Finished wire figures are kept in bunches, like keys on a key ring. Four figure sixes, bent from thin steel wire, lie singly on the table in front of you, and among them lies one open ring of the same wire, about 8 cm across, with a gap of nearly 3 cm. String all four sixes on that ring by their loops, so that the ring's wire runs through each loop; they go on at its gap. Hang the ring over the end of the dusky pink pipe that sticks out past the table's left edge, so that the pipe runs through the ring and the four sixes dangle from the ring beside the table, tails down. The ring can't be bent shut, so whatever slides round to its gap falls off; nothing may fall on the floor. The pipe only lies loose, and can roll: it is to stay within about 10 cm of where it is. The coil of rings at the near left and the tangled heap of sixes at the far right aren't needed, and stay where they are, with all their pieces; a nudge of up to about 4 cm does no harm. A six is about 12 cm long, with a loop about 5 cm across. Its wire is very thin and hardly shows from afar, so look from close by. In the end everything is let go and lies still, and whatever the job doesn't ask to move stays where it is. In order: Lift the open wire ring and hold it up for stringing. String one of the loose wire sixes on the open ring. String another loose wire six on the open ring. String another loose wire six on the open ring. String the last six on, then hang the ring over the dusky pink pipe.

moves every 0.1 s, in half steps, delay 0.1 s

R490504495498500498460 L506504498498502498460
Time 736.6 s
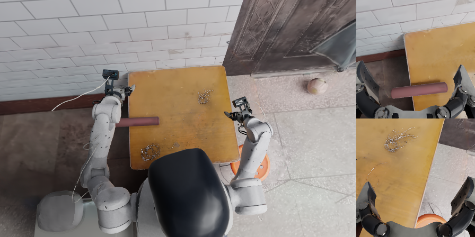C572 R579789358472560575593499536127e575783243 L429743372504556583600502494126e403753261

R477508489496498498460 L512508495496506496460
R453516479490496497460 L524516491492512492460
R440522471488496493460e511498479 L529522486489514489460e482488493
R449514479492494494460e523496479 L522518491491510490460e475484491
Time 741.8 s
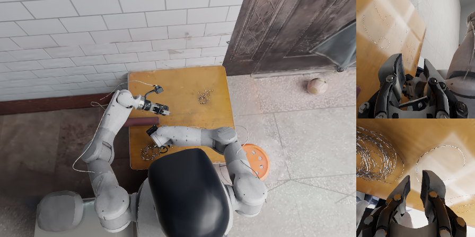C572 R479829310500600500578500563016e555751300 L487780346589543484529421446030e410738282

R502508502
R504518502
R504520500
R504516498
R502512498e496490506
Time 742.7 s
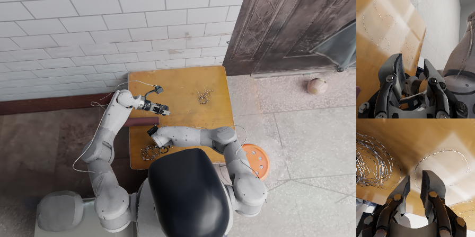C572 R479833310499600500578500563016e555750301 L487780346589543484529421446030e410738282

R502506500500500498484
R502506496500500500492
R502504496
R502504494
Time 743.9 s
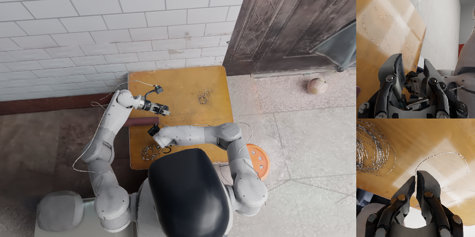C572 R483824312499600507572495569001e561744305 L487780346589543484529421446030e410738282

R551450523526468503500
R551452523526468501500
R547450523526468501500
R540450530526466501500
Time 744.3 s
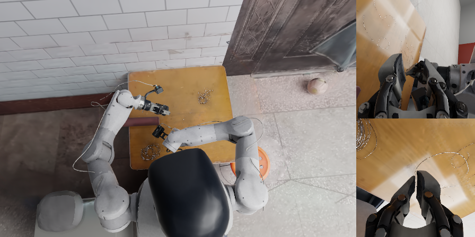C572 R493814317495597525556482581001e572733309 L487780346589543484529421446030e410738282

R534452538526466503500
R529454547526468503500
R527454549526470501500
R521454549526470501500
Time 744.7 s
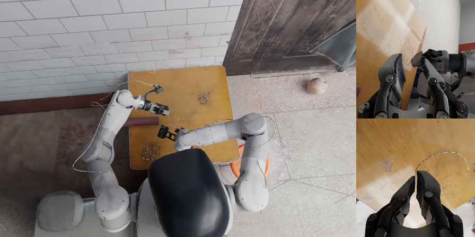C572 R499805325486591540536467587001e582724309 L487780346589543484529421446030e410738282

R519454549526468501500
R510460542522472501500
R502466532520476501500
R493476518514482501500
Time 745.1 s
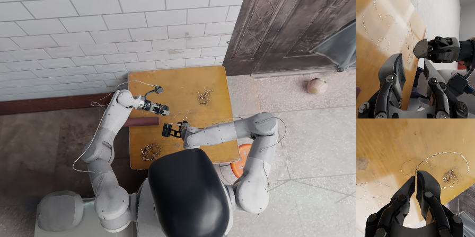C572 R502797334476583551518452586001e590717308 L487780346589543484529421446030e410738282

R490484509510488501500
R494490502504494502500
R498498500
R498502502
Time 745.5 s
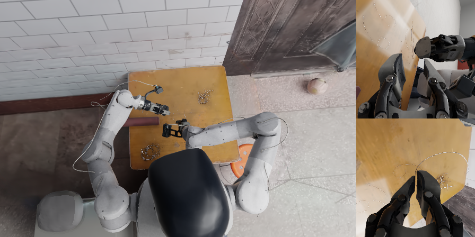C572 R501794336471579554512447584001e591715307 L487780346589543484529421446030e410738282

R496504504
R500500500
R500500500
hold
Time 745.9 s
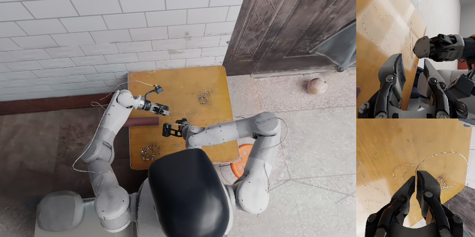C572 R500795337471579554512447584001e591715307 L487780346589543484529421446030e410738282

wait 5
R494492500
R488486501502498498500
R478480503
R472478506502496498500
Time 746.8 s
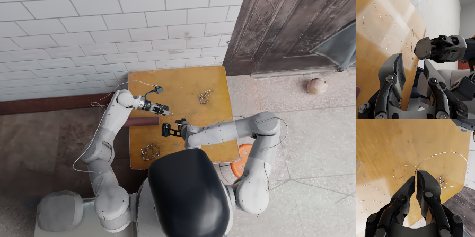C572 R499793336471579554511447584001e590714308 L487780346589543484529421446030e410738282

R474482505 Le488480505
R482486505 Le488478507
R492494502 L492506498500500504470
R496498502 L498500500500498500470
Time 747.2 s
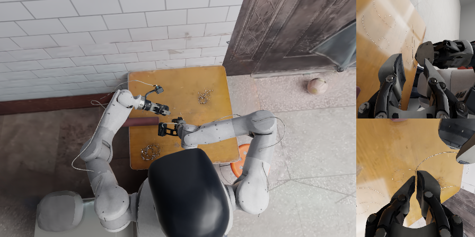C572 R495791337471579553509447584001e587713309 L487781346588544483529421446024e409736283

L500498500500500498482
hold
hold
hold
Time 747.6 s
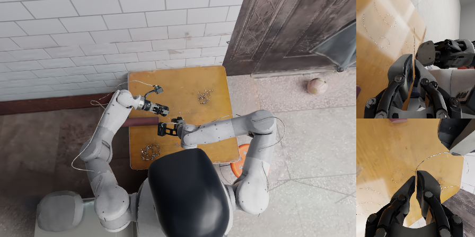C572 R494790337471579554509447584001e586713309 L486781346589543484529421446001e409736283

R500500500502500500516
R500498500502500500516
R504494496500500500513
R505490488
